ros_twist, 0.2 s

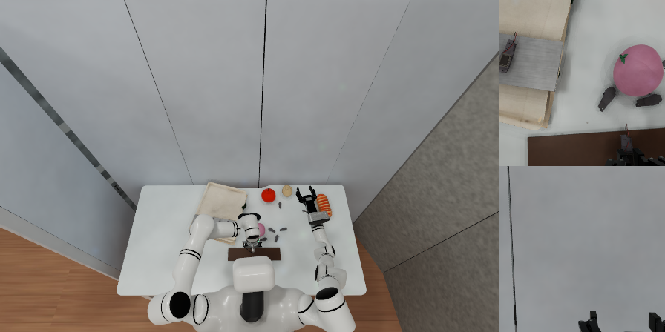R 575 -267 182, 98 20 3, 20 -98 -9, 62. L 312 -2 70, 8 -2 -100, -1 -100 2, 13. Camera -83 1 1403, 55 1 -84, 0 -100 -1

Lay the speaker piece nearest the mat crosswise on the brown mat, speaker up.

right_twist: {linear: {x: 0.000, y: 0.000, z: 0.000}, angular: {x: 0.00, y: 0.00, z: 0.00}}
right_gripper: {position: 0.062}
left_twist: {linear: {x: -0.069, y: -0.065, z: -0.018}, angular: {x: 0.00, y: 0.01, z: -0.03}}
left_gripper: {position: 0.000}
